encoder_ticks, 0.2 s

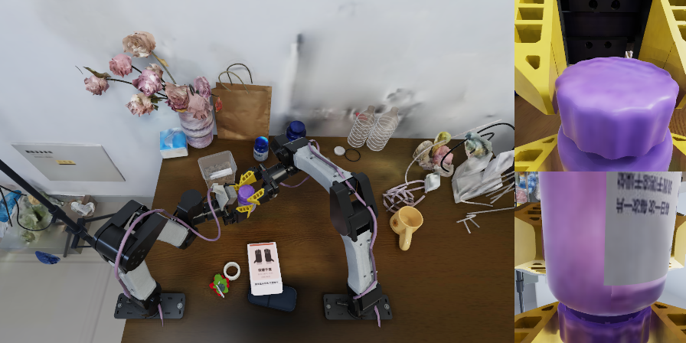R joints 28 125 102 -68 -77 86, 295 29 190, -46 86 -23, -88 -48 -5, 49. L joints -29 100 25 69 38 4, 295 32 144, 39 -92 -7, -92 -39 0, 58. Camera -141 16 977, 54 -2 -84, 0 -100 3
2363,3471,3213,1270,1175,3028,49,1720,3185,2337,2832,2480,2090,58

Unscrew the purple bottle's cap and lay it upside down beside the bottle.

2363,3491,3242,1193,1178,2975,5,1773,3234,2423,2750,2707,2141,17
